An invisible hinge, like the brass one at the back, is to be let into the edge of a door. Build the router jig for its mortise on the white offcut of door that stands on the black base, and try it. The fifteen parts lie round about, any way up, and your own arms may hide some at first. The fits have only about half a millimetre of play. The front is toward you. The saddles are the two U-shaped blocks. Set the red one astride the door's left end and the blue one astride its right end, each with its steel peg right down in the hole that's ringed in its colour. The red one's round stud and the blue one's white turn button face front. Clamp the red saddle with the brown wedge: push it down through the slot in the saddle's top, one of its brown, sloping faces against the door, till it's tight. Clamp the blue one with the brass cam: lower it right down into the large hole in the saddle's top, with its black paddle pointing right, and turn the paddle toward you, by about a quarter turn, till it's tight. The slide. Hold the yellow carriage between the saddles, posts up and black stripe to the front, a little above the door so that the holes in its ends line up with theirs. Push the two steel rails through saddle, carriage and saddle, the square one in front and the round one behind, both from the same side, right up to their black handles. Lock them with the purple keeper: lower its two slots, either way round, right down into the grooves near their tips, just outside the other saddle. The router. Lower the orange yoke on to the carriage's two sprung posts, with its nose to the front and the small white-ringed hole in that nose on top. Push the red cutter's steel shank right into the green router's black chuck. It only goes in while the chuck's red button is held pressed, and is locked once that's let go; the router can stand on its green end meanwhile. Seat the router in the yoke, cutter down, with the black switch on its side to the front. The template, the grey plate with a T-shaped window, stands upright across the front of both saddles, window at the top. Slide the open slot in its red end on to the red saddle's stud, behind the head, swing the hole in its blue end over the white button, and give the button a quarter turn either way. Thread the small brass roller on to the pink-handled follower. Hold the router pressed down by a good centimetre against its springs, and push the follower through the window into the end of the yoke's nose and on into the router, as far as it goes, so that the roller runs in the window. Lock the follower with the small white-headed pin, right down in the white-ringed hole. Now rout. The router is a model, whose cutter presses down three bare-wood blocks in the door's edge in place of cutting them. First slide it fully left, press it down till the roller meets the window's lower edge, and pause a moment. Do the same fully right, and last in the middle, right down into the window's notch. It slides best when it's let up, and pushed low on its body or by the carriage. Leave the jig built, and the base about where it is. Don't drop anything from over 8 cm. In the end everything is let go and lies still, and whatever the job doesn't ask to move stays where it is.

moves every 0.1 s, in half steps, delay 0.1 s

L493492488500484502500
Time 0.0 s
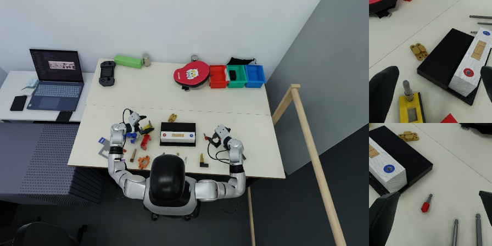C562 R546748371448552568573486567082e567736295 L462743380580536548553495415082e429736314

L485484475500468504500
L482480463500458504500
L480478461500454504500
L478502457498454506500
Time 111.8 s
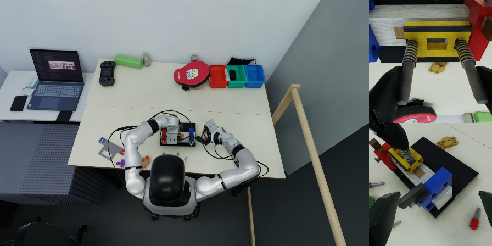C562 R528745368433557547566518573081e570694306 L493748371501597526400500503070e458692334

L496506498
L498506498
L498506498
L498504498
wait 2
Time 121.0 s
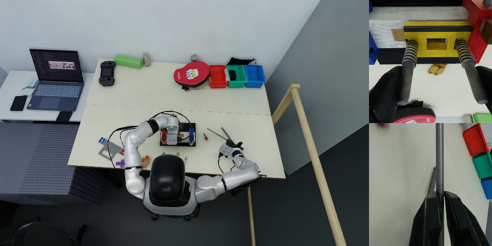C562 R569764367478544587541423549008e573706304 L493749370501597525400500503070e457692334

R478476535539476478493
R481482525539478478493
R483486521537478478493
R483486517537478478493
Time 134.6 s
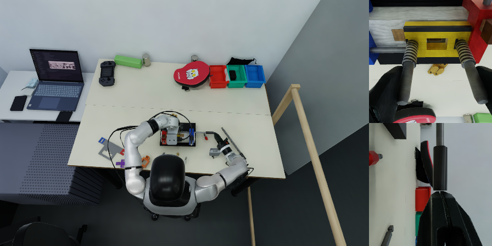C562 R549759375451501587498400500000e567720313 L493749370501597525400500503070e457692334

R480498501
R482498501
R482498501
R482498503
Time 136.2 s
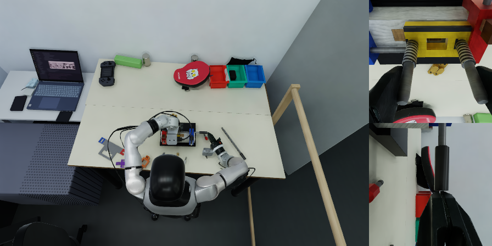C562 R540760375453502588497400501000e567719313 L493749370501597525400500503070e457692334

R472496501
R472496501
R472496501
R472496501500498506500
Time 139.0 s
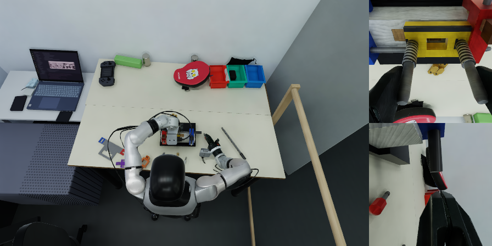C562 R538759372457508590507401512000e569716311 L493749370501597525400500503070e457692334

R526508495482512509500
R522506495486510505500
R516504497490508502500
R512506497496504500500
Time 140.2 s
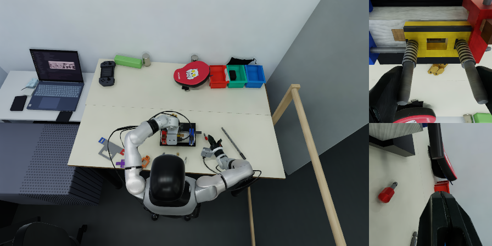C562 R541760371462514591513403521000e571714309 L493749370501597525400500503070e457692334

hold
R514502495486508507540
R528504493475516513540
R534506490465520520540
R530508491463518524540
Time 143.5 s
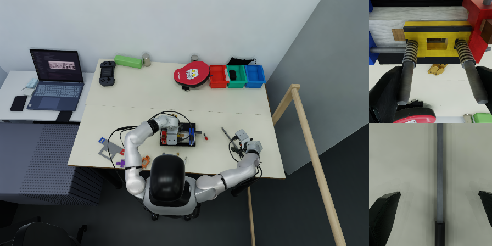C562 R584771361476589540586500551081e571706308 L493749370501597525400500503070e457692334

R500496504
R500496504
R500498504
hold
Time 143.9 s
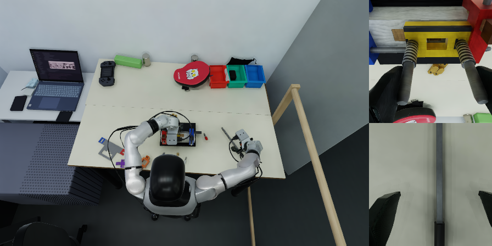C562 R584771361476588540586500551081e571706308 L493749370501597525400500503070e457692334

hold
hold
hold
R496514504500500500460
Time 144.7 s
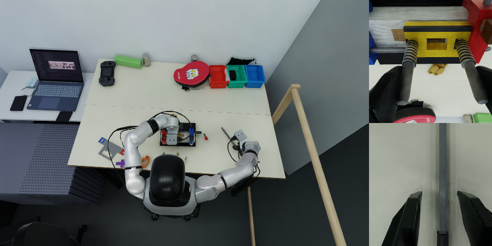C562 R582776362476588540586501551031e570709310 L493749370501597525400500503070e457692334

R504512506
R504510504
R502512504
R502516504
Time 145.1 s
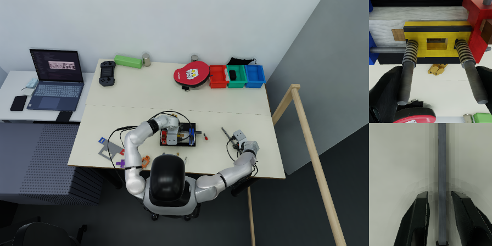C562 R582778364476588540586500550023e569712312 L493749370501597525400500503070e457692334

R504514504
R504508504
R504502502
R504500500
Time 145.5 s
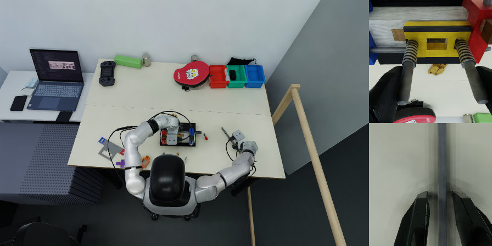C562 R582780365476588541586500550023e568714313 L493749370501597525400500503070e457692334

hold
hold
R504500498
R504502498
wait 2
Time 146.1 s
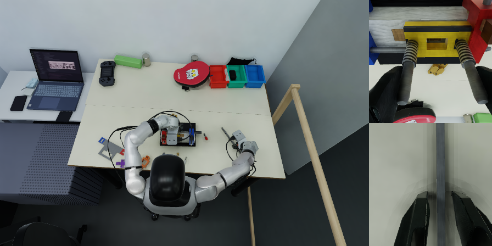C562 R582780365477588541587500550023e568714313 L493749370501597525400500503070e457692334

hold
hold
R498500498500500500477
R500500500500500500477
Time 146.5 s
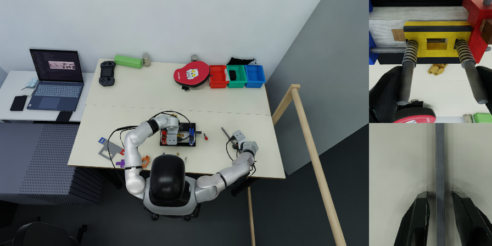C562 R583780365477588541587500550017e568714313 L493749370501597525400500503070e457692334

R498500500500500500491
R500498502500500500493
R500500500500500500493
R500500500500500500493
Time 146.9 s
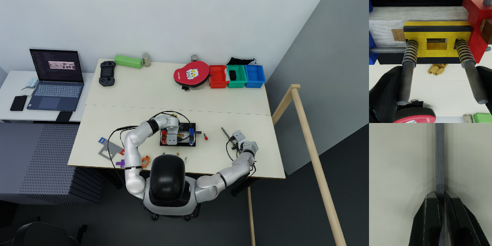C562 R582781365477588541587500550008e569714312 L493749370501597525400500503070e457692334

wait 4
R500482500504498498493
R500464500508496496493
R496456500518488489493
R492458500525482483493
R486458503531476481493
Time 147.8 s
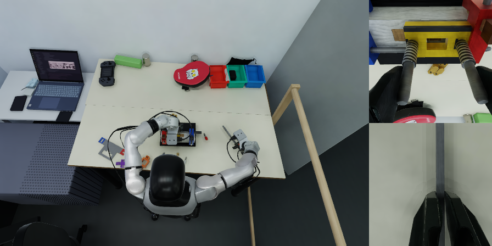C562 R583774364479586546586493551008e571709309 L493749370501597525400500503070e457692334

R478454507533474481493
R476450509535472480493
R474446509535472480493
R472448511537474480493
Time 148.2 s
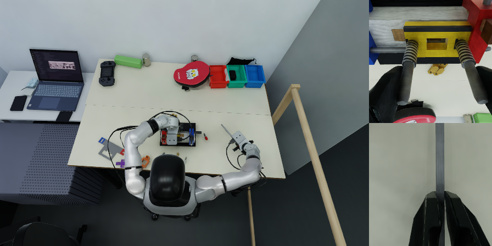C562 R582766365482578559576473559008e573703302 L493749370501597525400500503070e457692334

R470450511537474480493
R468454509537474480493
R468458507535474480493
R468464507535474480493
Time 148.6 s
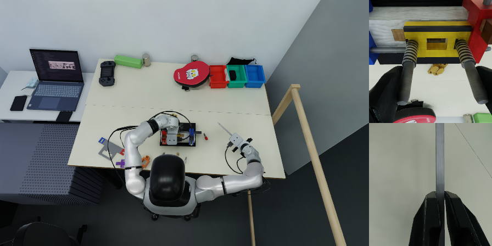C562 R579758366483567572564451560008e574700297 L493749370501597525400500503070e457692334

R466470508535474480493
R466476506537474480493
R466480506537476480493
R466488504537476480493
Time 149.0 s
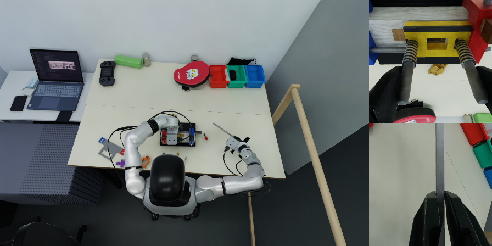C562 R574754367480553582548433556008e574700295 L493749370501597525400500503070e457692334

R462494506537474480493
R464502504537474480493
R466506504537476480493
R468510503535476480493
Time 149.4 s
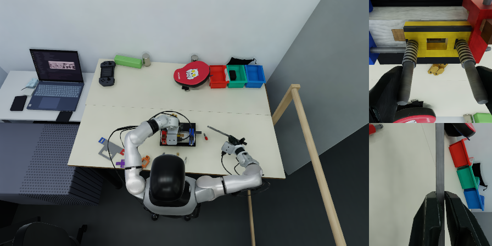C562 R568754368473538589532417545008e574703298 L493749370501597525400500503070e457692334

R468514503535476478493
R470514503537478478493
R472514503537478478493
R484506501525486485493
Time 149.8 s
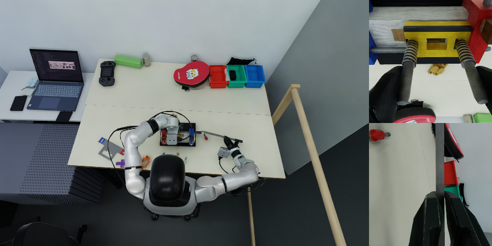C562 R563757368465525590519407533008e574709302 L493749370501597525400500503070e457692334

R486504501523488487493e496528502
R484502501525488487493e496530502
R480504503525486487493
R480494505522488489493
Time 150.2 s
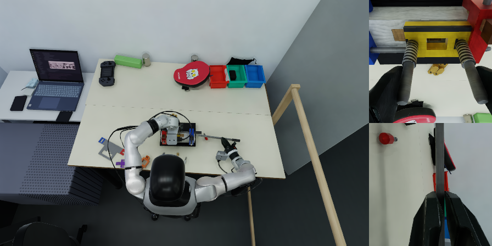C562 R560760367459516590508403521008e573715304 L493749370501597525400500503070e457692334

R484496501516492491493
R484498499514492493493
R478500499514492495493
R482500499512494495493
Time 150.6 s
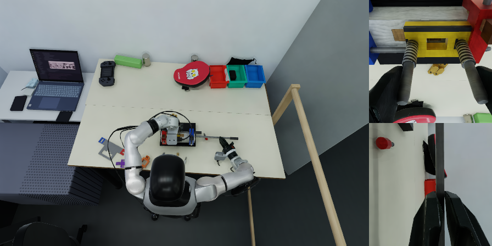C562 R556759368454508588501400510008e572717305 L493749370501597525400500503070e457692334

R492496498508496498493
R494496498
R494498498
R496498498
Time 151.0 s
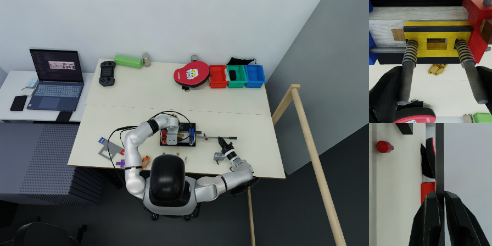C562 R555760368452506588499400506008e571718305 L493749370501597525400500503070e457692334

R496498498
R496498498
hold
hold
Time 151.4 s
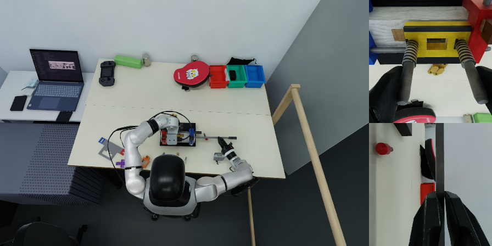C562 R554759368452505587499400505008e571719305 L493749370501597525400500503070e457692334

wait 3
R500500502498502500493
R498500502
R496500502
R496498502
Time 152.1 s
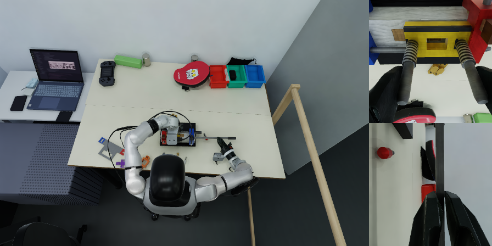C562 R553760367451506587500400506008e571718305 L493749370501597525400500503070e457692334

R494498502
R492498504
R490498506
R500500500
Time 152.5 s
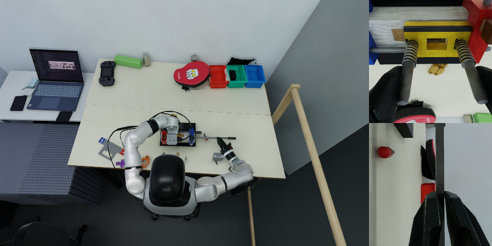C562 R553759368452506588498400506008e572718305 L493749370501597525400500503070e457692334

R500500500
hold
hold
hold
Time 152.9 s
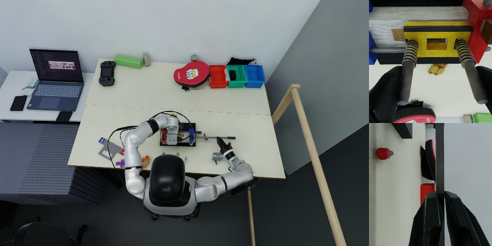C562 R553759368452506588499400506008e571718305 L493749370501597525400500503070e457692334

R494502500
R488502501500498502493
R484502501
R480502501
R480502501
R478502499
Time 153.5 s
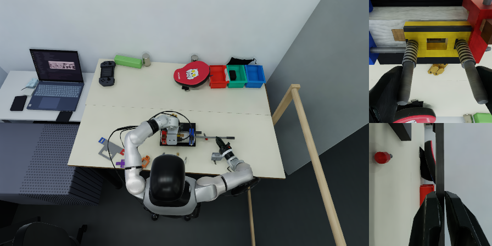C562 R551759368452505588499400505008e571718305 L493749370501597525400500503070e457692334

R480502501
R482502501
R484502501
R482502501
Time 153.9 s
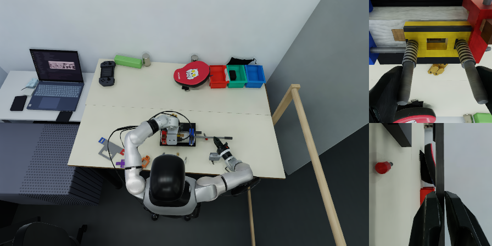C562 R548759368452505587499400505008e571718305 L493749370501597525400500503070e457692334

R482502501
R482502501
R480502501
R478502501
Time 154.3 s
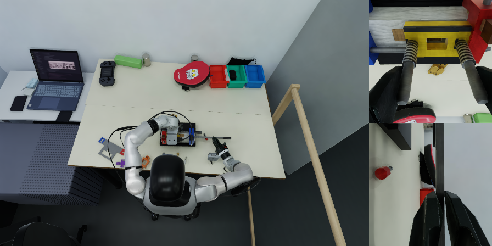C562 R547759368452505588499400505008e571717305 L493749370501597525400500503070e457692334

R474502501
R472502501
R476502501
R478502501
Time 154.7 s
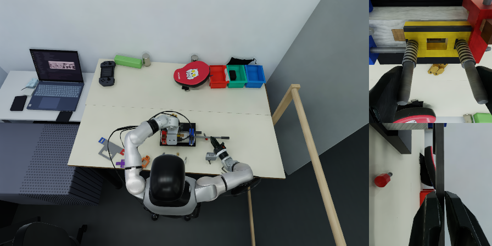C562 R544759368452505588499400505008e571717305 L493749370501597525400500503070e457692334

R478502499
R478502499
R478502499
R476502501
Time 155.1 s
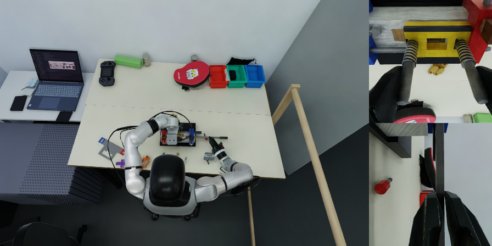C562 R542759368452505588498400505008e571717306 L493749370501597525400500503070e457692334

R474502501
R472502501
R468502501498496504493
R474502499
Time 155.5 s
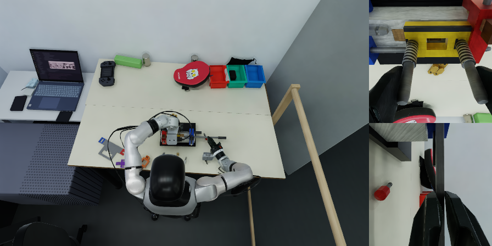C562 R539759368452505588499400505008e571718306 L493749370501597525400500503070e457692334

R478502499
R476502499
R476502499498496504493
R478502499
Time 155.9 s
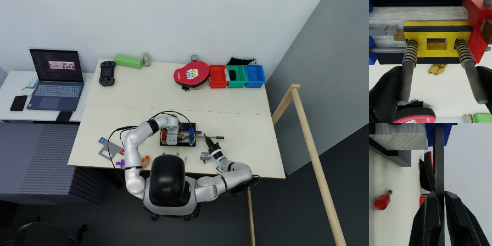C562 R537759368452504588499400505008e571718307 L493749370501597525400500503070e457692334

R480502499498500502493
R478500499
R478500499498498500493
R480500499
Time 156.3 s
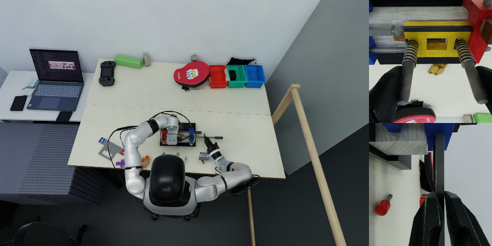C562 R535759368453505588499400505008e571719307 L493749370501597525400500503070e457692334

R480500501498494500493
R480500501
R478500501498496502493
R478500499
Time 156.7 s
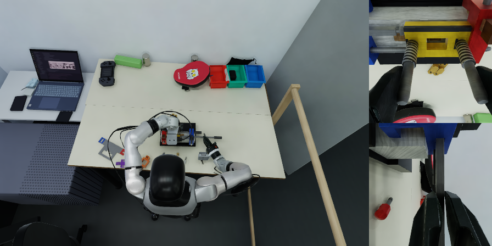C562 R534759368452505588499400506008e570719307 L493749370501597525400500503070e457692334

R474500499
R476500499
R480500499
R486500499
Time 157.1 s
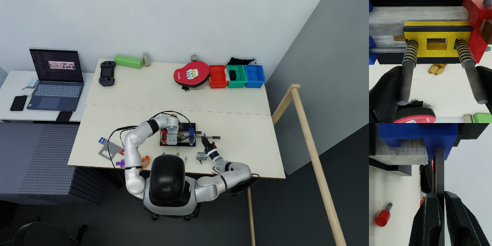C562 R532759368452505588499400505008e570719308 L493749370501597525400500503070e457692334

R488500499
R488500499
R490500498
R492500498
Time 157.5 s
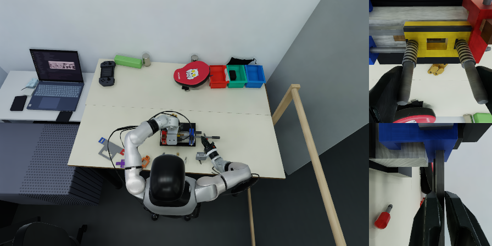C562 R531759368452505588499400505008e570719308 L493749370501597525400500503070e457692334

R494500498
R494500498
R496500498
R496500500
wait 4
R500500500502500502515 L500500500500500500514
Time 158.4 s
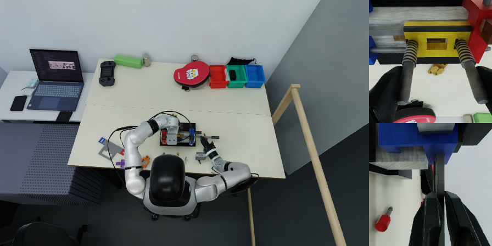C562 R530759368452505587499400506008e570719308 L493749370501597525400500503070e457692334

R500500500502500502515 L500500502500500500511
R532500501502502498512 L500500500500500500509
R570500503504504494500 L500504498
R584502500 L500506496
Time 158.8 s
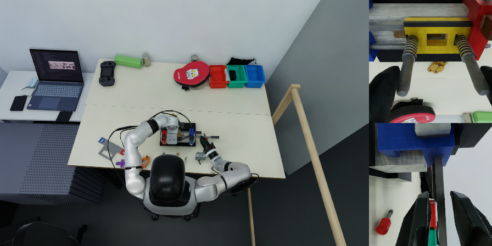C562 R530759368450504587502400506022e570720308 L493748371501597526400500502079e458692334

R586504498 L500504498
R560504499 L500504498
R556502500 L500504498
R558502499
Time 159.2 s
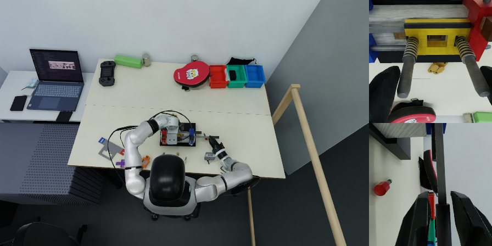C562 R542759368450503587501400505022e571718306 L493749371501597526400500503079e458692334

R562504499
R546502498
R538502498
R536502498
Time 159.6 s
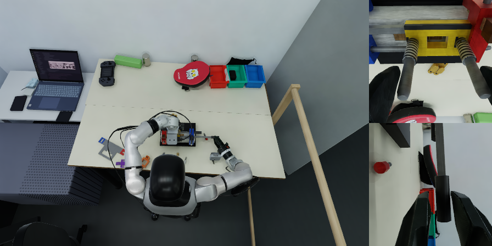C562 R549759368450503586501400505022e571719306 L493749371501597525400500503079e458692334

R538504500
R532502499
R532502499
R532502499
